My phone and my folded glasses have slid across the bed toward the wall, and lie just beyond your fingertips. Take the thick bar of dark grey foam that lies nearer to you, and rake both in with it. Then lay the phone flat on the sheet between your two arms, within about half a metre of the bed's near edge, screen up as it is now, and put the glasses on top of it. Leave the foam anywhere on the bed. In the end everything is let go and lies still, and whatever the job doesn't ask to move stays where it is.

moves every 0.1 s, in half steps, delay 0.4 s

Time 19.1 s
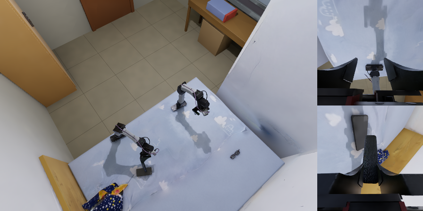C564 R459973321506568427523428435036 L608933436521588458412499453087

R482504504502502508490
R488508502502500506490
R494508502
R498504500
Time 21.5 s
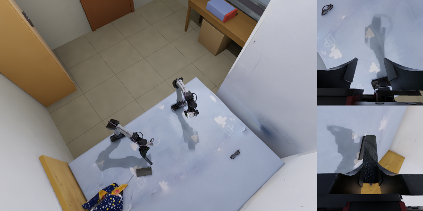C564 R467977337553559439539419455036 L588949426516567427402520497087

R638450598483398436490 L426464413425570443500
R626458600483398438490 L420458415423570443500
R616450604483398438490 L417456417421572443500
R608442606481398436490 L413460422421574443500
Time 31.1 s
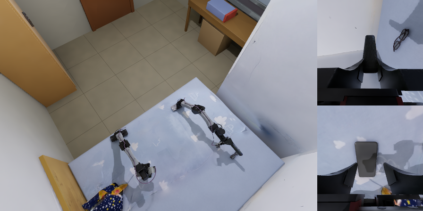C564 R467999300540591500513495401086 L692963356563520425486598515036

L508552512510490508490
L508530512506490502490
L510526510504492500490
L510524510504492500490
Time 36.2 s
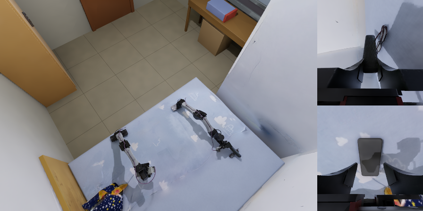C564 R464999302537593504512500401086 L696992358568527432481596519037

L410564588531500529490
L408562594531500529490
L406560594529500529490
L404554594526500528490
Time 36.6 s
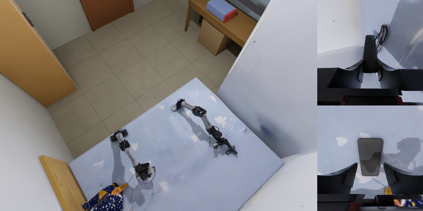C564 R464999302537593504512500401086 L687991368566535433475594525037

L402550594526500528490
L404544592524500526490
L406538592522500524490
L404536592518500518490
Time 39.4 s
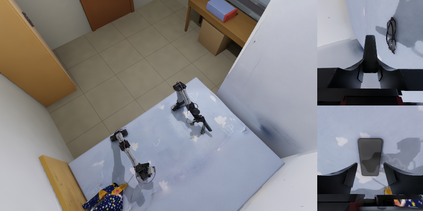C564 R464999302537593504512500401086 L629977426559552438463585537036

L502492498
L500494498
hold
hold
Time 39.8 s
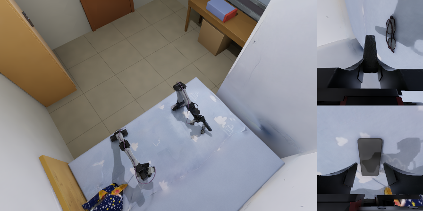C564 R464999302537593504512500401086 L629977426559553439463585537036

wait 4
L487504460484498518490
L475508420471494535490
L462516383457492553490
L456532369451488567490
L454536365445484575490
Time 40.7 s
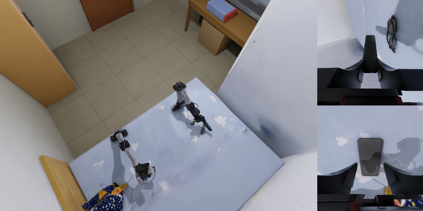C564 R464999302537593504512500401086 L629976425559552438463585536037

L451528357439482577490
L449524351435484577490
L447522349433484579490
L447520347433486579490
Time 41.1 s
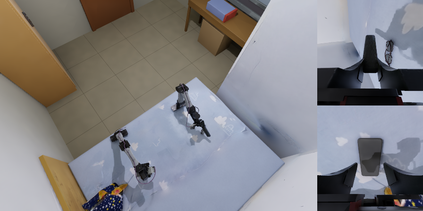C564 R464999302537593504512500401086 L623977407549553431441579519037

L445518345431486579490
L445516345431488579490
L445516345431490579490
L454538369441492569490
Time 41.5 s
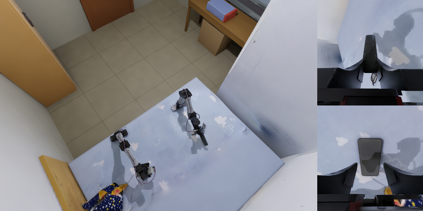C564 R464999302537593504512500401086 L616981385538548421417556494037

L460558393449494559490
L471578435465496541490
L481586462474500526490
L490582480480502516490
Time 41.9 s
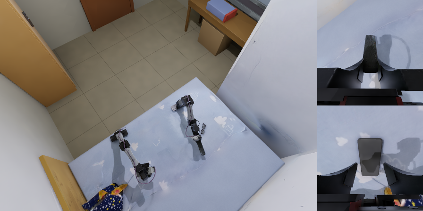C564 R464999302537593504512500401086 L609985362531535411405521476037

L494580486484502510490
L492570496490504508490
L490560502498504508490
L488552508504504508540
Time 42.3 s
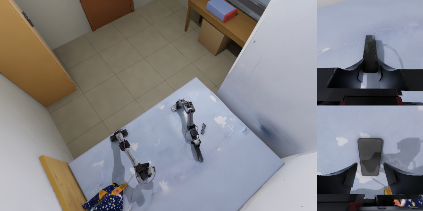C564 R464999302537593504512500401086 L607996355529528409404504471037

L488550510506504508540
L488550510506504508540
L488550510506504508514
L490544508504504508510
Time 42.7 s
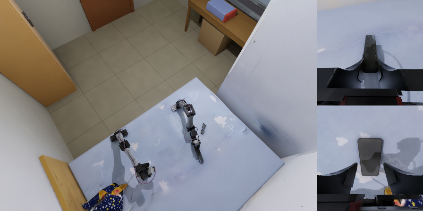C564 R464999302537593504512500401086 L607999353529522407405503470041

L492528508502504506500
L494512506
L498504506
L500504504
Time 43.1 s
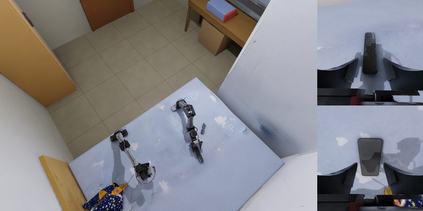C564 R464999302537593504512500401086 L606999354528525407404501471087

L502502504
hold
L500504502
hold
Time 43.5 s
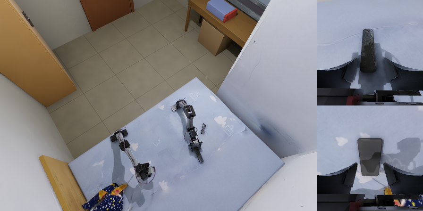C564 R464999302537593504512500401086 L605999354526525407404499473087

hold
hold
L500470510
L496438520
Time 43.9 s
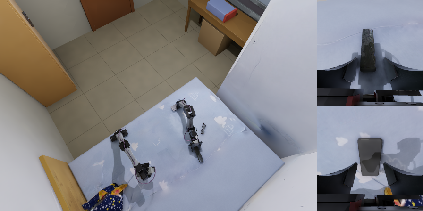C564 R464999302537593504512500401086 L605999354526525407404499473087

L501398546512504498500
L507354562518508498500
L530368583538516495500
L548420607562524495500
L552492627586530496500
L544524635598536500500
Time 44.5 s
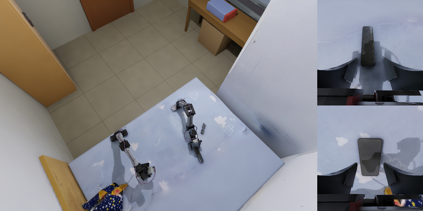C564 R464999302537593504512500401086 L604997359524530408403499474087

L531526643600540502500
L525512648598544502500
L523504654598544504500
L523512660600544506500
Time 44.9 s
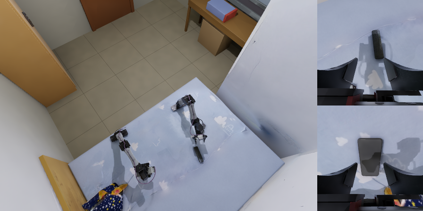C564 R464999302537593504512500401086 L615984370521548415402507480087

L519530670606544510500
L519532680610542510500
L521534680606540508500
L523534676602538506500
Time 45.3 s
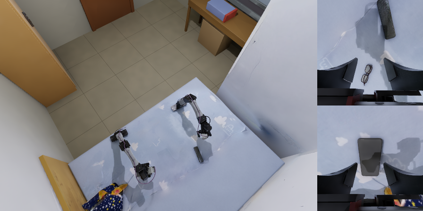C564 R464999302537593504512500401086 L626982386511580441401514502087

L509552642578530507500
L496564604554522507500
L489542570534514507500
L489522552524510506500
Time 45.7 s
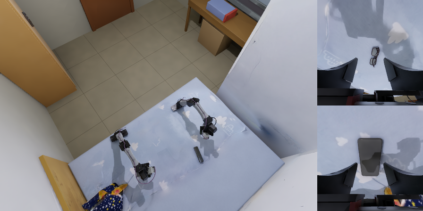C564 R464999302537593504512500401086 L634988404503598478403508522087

L497502536516508502500
L497498534516506502500
L495496534516504504500
L495496532514504504500
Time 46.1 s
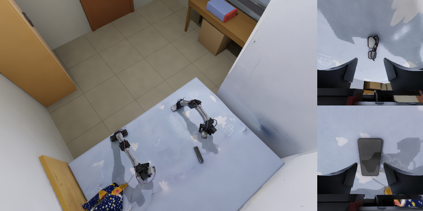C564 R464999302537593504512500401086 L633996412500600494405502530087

L493496532514504504500
L491496528512502506500
L490498524510502506500
L492498516506500504500
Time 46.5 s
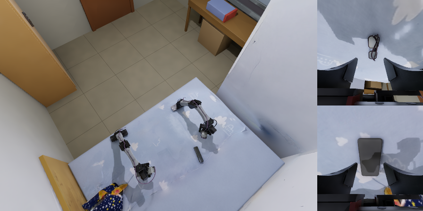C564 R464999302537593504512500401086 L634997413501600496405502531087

L494498508
L496498502
hold
hold
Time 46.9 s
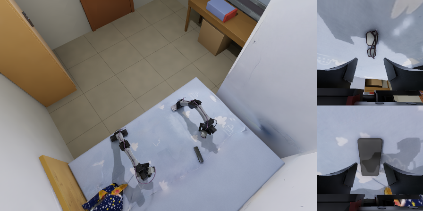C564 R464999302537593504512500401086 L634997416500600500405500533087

hold
hold
R492508500 L498522494500500500490
R486518502 L496546492500502500490
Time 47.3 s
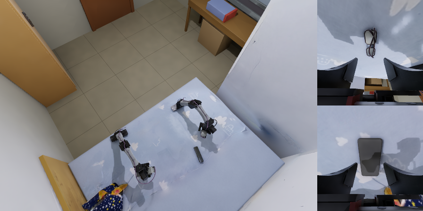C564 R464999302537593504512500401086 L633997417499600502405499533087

R484526500 L498560490498502500492
R488528494 L502568486
R494526486 L508564480494502496500
R498526484494500496500 L510560478494502496500
R498524486 L510544476492502496500
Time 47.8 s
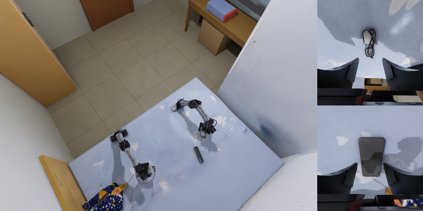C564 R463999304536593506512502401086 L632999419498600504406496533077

R498524490 L510528478494502496500
R496522492 L508516480494502496500
R496522492 L508514482494502496500
R496522492 L506514484494502496500
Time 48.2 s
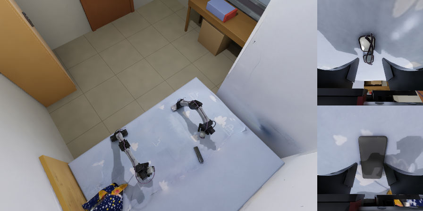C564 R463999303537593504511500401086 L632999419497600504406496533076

R496522492 L506512484
R496522492 L504512488
R496522492 L502508492
R496516498 L498506494
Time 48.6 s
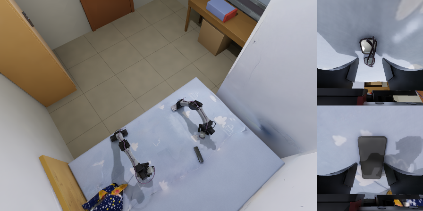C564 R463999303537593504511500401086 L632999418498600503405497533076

R498514504 L498502496
R498514508504498504500 L498502498
R498512508504498504500
R498506506
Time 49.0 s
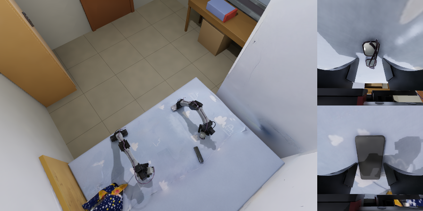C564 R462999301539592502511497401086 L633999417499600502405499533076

R500498504
hold
hold
R500498502502500502494 L498500500500500502494
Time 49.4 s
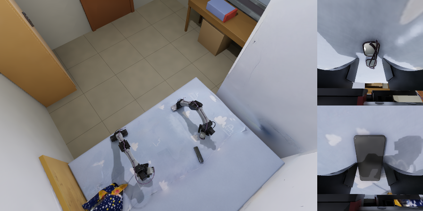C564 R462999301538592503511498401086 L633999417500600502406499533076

R500498502502500502494 L498500500500500502494
R498498502502500502488 L496500500500498502488
R498498506502500502488 L496500500500498502488
R498498504502500502488 L496500502500498502488
R498498504502500500488 L496500502500498502488
R496498502502500500494 L496500502500498502488
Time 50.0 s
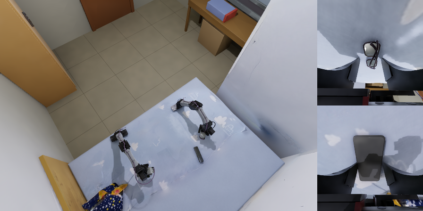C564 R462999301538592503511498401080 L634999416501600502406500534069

R498500504502500500494 L496500502500498502488
R500500504502500500494 L496500502500498502488
R500498504500500500504 L496500502502498502488
R498500504 L498500502502498502488
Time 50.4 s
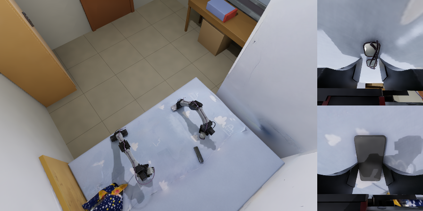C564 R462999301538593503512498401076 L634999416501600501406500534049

R498500504 L498500502502498502488
R498500502 L498500502502498502494
R498500502 L498500502502498502494
R496470516 L498468502502498502494
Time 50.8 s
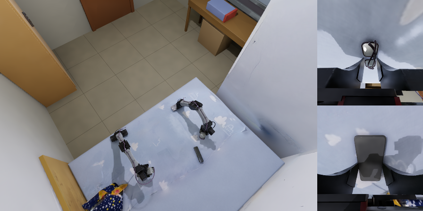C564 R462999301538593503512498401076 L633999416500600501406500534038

R493440530 L498436502502498502504
R503426574 L500406502
R518412614 L504386498
R541416647 L502406502
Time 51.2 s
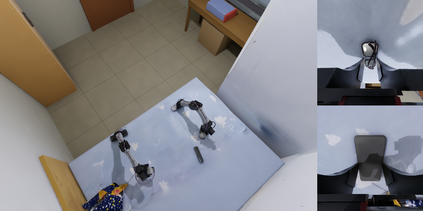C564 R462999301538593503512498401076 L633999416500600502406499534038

R567424639490502492500 L498432506
R572442627486506488500 L498452508
R572456611484510486500 L502456504496500494500
R574460607482512484500 L506456498494500492500
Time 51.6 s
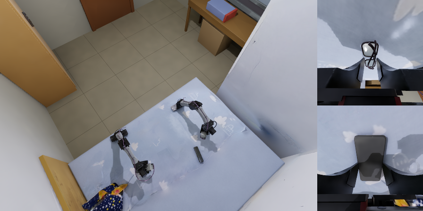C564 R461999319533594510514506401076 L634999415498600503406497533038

R578458605482514482500 L506456496492500492500
R582454609482514480500 L508458496492500492500
R584454611482514480500 L508462494492500492500
R584456613484516478500 L508474496494500494500
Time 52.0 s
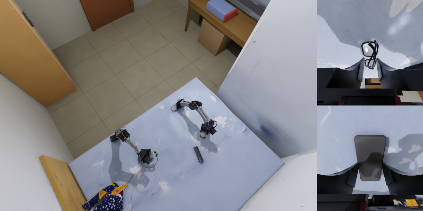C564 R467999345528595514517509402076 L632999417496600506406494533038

R584458617486516478500 L506490498
R584460619488516478500 L504502500
R586458620488518476500 L502504500
R586458622490518476500 L502504500
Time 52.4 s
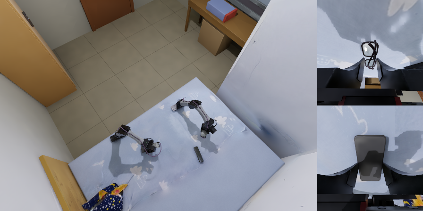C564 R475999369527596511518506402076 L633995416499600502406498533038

R592456622492518474500 L502504500
R596466610494518474500 L502504500
R596482600494518476500 L502504500
R577506561496518478500 L502504500
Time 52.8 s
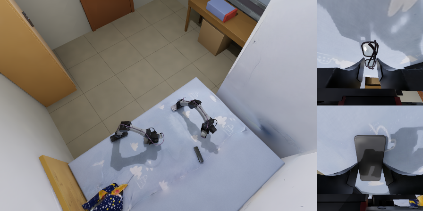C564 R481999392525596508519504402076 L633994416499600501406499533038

R563520529496516480500 L502504500
R558518503498514478500 L502504500
R556518493496512476500 L502504500
R548522493498508478500 L502504500
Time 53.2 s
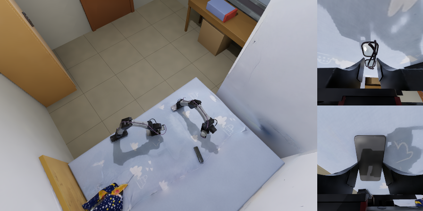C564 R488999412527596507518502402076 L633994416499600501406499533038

R542528493496508480500 L502504500
R542516495498506480500 L500504500
R542508495498506480500 L500504498
R538502495498506482500 L500504498
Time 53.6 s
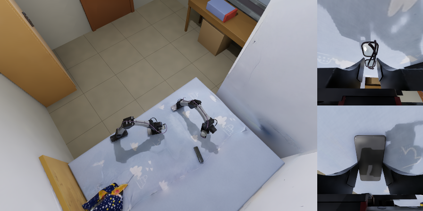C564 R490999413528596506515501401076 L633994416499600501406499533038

R534500495498506484500 L502504500
R534498495498506486514
R532498495498506486512
R530496495498506486509
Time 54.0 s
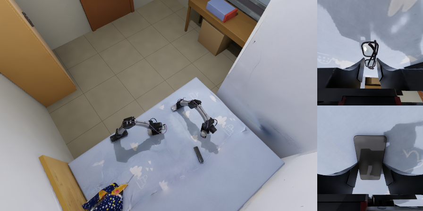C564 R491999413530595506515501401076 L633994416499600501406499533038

R526496496498504488500 L500504498
R516498496498502492500
R506500498
hold
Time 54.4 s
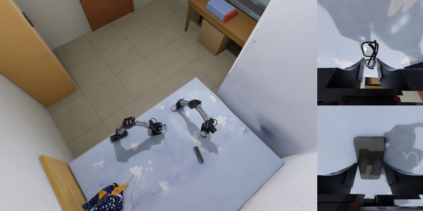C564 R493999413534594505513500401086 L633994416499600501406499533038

hold
hold
hold
hold
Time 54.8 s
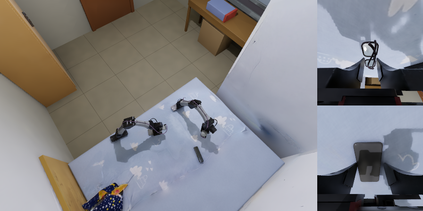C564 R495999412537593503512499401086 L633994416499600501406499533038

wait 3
R500470500
R500442500
R486414478 L444504499502514500500
R477386458 L388506496502526500500
R455384421 L340500495500536500500
R438398393 L332472483492540494500
R416426381 L346460477484536492500
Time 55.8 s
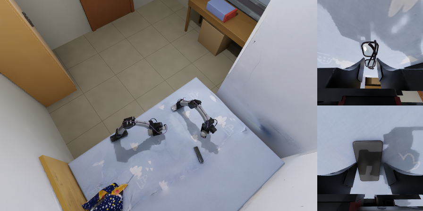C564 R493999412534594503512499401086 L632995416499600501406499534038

R400452386502492506500 L350468481484532494500
R400460394504488506500 L346480489488532496500
R404454400504486504500 L342486491490532498500
R406450400504484500500 L340484493490530498500
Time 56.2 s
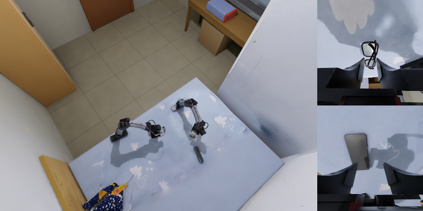C564 R488992395540592499506497400086 L604998416498600507417494556038

R408448402504482500500 L342482493490528500500
R406452404506482500500 L342482495492528500500
R406454408506482500500 L342482497492528500500
R414450414506480498500 L340484495494528500500
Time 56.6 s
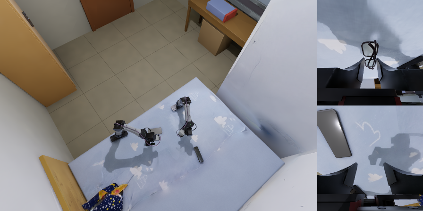C564 R473988374537593498504497400086 L577998414500600506432496574038

R426442417504480496500 L340484489494528502500
R459444451502480492500 L340492489496528502500
R484458486504480492500 L344498499502528500500
R498474516506482496500 L346498505504528498500
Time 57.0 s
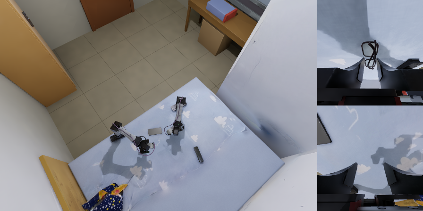C564 R460986356535594499503498400086 L553998414501600504448497585038

R504476522506486496500 L346494507504530498500
R506476516506490496500 L350494511506530496500
R506476516506490494500 L352494513506532494500
R506478512504492494500 L410494516508520494500
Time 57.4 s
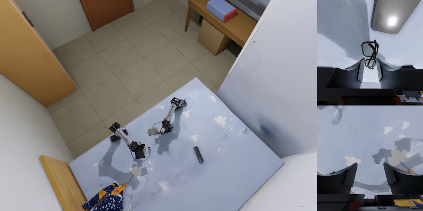C564 R452982345536593499507497400086 L520998410500600499470501595038

R504486510502496496500 L470494521510508492500
R502490506 L516490524510500490500
R502490502 L524490512508496492500
R502490500 L518490506506496496500
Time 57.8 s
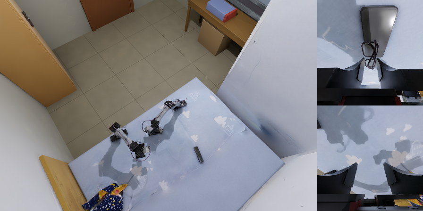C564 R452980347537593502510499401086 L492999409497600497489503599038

R502492498 L514490504504496496500
R502494498 L510492502
L506496502
L502500504
